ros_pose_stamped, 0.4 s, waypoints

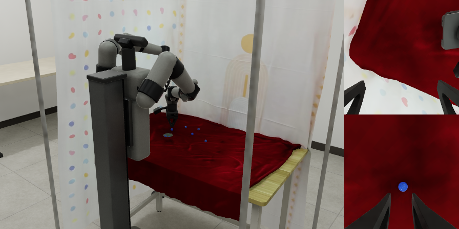R 454 144 39, 0 0 -100, 72 70 0, 26. L 532 258 228, 1 1 -100, -82 -57 -1, 89. Camera -1074 -1114 825, 73 60 -34, 64 -77 0
right_pose: {position: {x: 0.4535, y: 0.1441, z: 0.0392}, orientation: {x: -0.390, y: -0.921, z: -0.001, w: 0.001}}
right_gripper: {position: 0.0260}
left_pose: {position: {x: 0.5315, y: 0.2577, z: 0.2280}, orientation: {x: -0.885, y: 0.466, z: -0.003, w: 0.005}}
left_gripper: {position: 0.0891}

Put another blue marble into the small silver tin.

right_pose: {position: {x: 0.4549, y: 0.1456, z: 0.0213}, orientation: {x: -0.391, y: -0.920, z: -0.004, w: 0.000}}
right_gripper: {position: 0.0272}
left_pose: {position: {x: 0.5317, y: 0.2581, z: 0.2281}, orientation: {x: -0.885, y: 0.466, z: -0.002, w: 0.004}}
